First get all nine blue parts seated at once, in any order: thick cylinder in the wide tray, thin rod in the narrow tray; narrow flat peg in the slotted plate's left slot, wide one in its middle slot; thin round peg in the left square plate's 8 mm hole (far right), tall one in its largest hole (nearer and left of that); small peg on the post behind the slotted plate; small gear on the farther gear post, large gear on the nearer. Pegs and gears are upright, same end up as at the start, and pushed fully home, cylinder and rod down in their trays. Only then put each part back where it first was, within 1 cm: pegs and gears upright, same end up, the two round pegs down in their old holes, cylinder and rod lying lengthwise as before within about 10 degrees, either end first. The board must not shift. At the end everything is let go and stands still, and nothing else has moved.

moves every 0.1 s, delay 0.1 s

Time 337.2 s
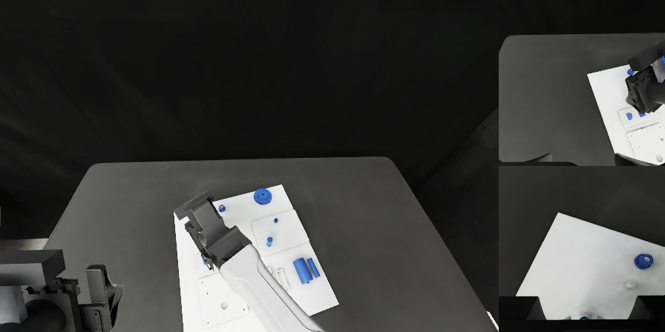C551 R471655303462579549579500561030 L435606265497565576600501503074

hold
hold
R500498501
R500497501
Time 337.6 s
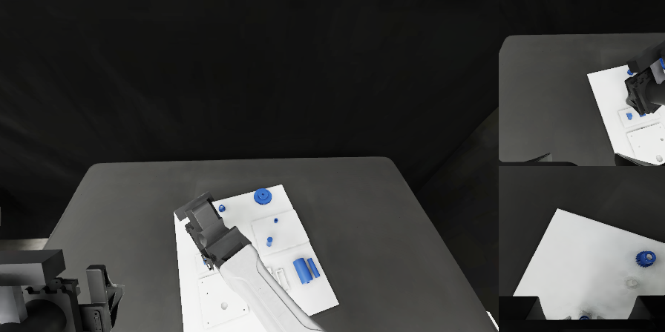C551 R471656303462579548579500562030 L435606265497565576600501503074

R500497501
R500497501
R500497501
R500497501
R500497501
R500497501
R500497501
R499497501
R499497500
R499497501501500501470
R499497501501500501470
R499497501501500501485
R499497501501500501490
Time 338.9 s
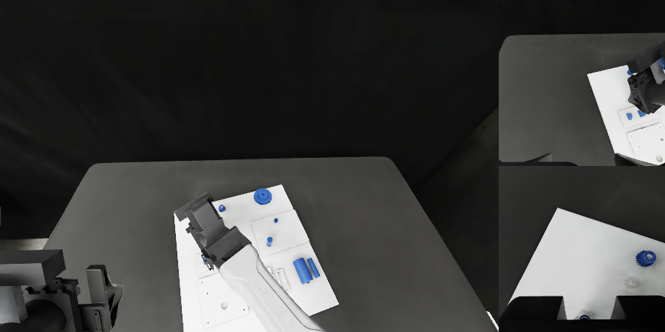C551 R471656303462579548579500562011 L435606265497565576600501503074

R500498501501500501490
R500498501501500501490
R500493501
R499488501502500502490
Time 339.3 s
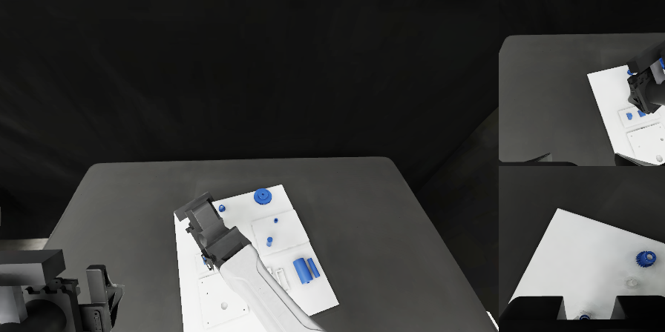C551 R471656303462579548579500562011 L435606265497565576600501503074

R499481502503500502490
R499476502504500503490
R499476503504500503490
R499476502504500503490
R499477502504500503490
R499477502504500503490
R499478502503500503490
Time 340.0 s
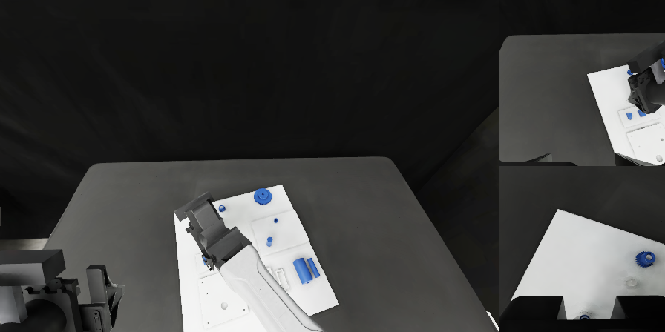C551 R471655303462579548579500562011 L435606265497565576600501503074

R499478502503500502490
R499481502503500502490
R499486502
R499494501
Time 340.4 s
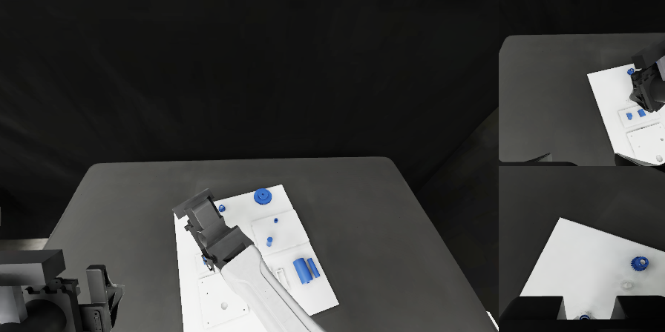C551 R471650304460576551579500562011 L435606265497565576600501503074

hold
R500503501
R500502501
R500502501
R500502501
R499502501
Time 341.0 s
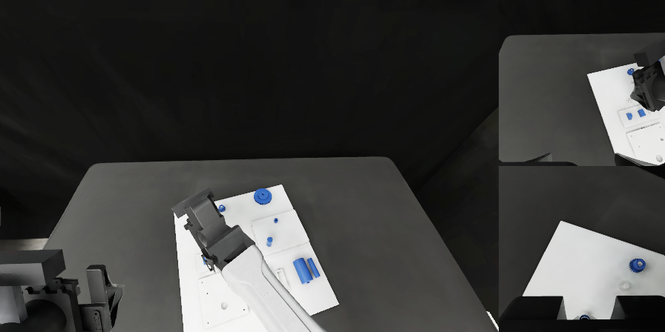C551 R471649304460576551579500562011 L435606265497565576600501503074

R499502501
R499502501
R500503501
R500503500
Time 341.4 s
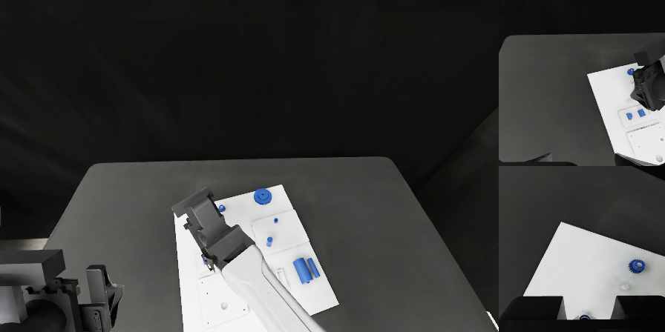C551 R470648304460576551579500562011 L435606265497565576600501503074

R500505500
R501505500
R500505499
R501505499
R501505499
R501505499
R506494501499501500490
R512482502500502500490
R519475506500503500490
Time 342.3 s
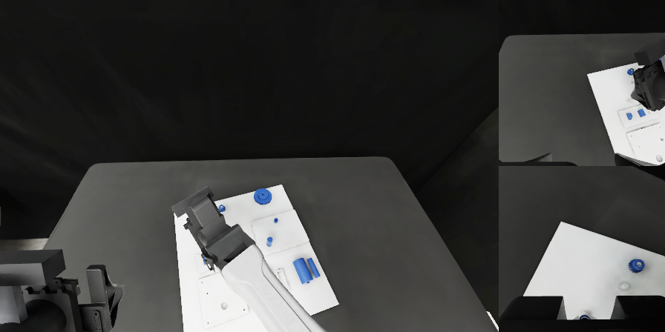C551 R472649303461578549579500562011 L435606265497565576600501503074

R524467510502505502490
R523469512504505503490
R522472510505505503490
R518486504504504503490
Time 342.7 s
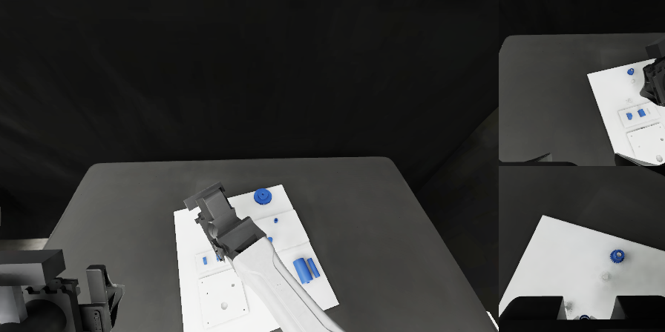C551 R479647307465579550582500557011 L435606265497565576600501503074

R514499501502503502490
R512508498500503500490
R510510497
R507509498
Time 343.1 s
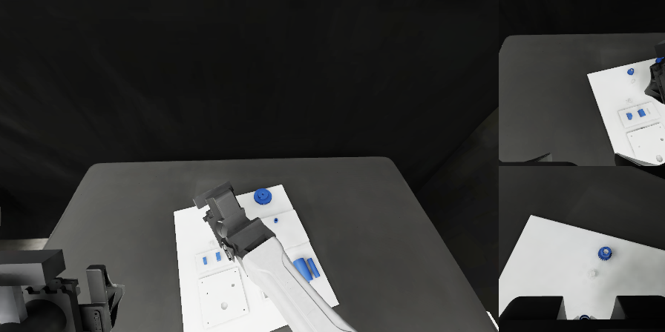C551 R482650308465578552583500556011 L435606265497565576600501503074

R507508497
R507505498499502500490
R506503498
R506504499
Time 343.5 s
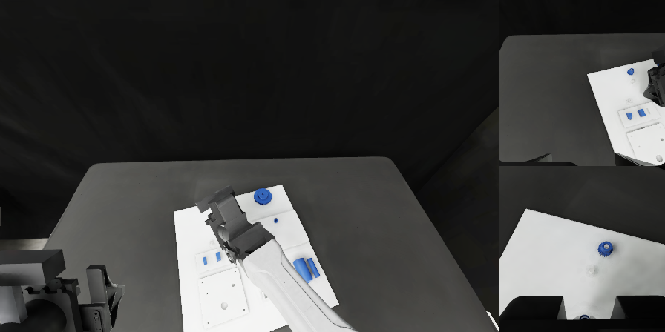C551 R483653307465578552583500555011 L435606265497565576600501503074

R505507498
R506511497
R506511496
R506508496
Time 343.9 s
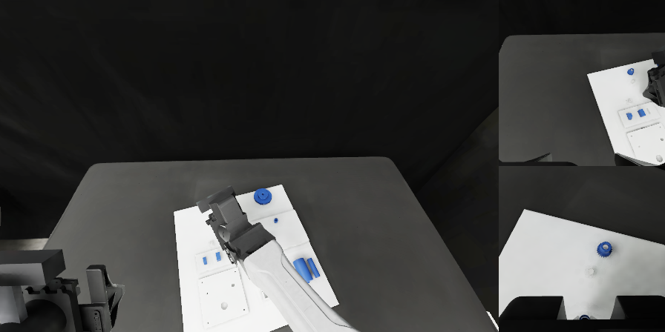C551 R483655307465578552583500555011 L435606265497565576600501503074

R505505497
R505504498
R505505498
R505504498
R505503497
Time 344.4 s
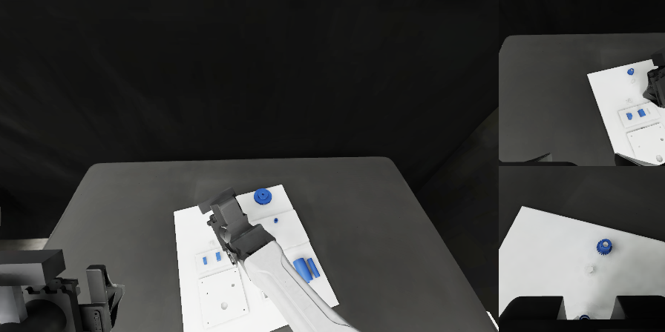C551 R484656307466578552584500555011 L435606265497565576600501503074

R502499498
R500496500
R499493501
R499493501
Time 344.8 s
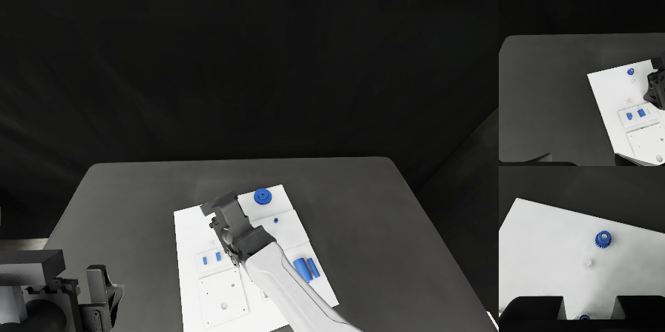C551 R485658306466579551584500554011 L435606265497565576600501503074

R499493501
R499494501
R499494501
R499494501
R499494501
R500495501
R500496501
hold
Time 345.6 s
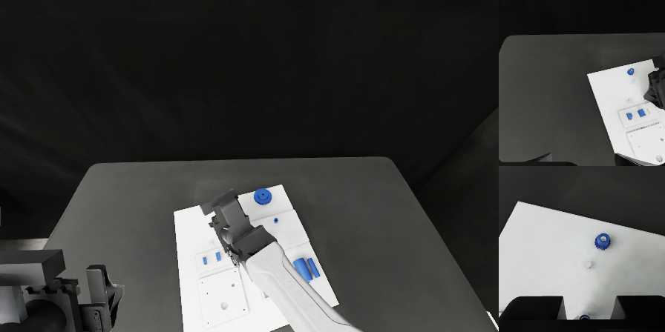C551 R484656307466578552584501554011 L435606265497565576600501503074

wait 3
R500503500499500499490
R500505499
R500506499499500499505
R501507499
R501508499498500499508
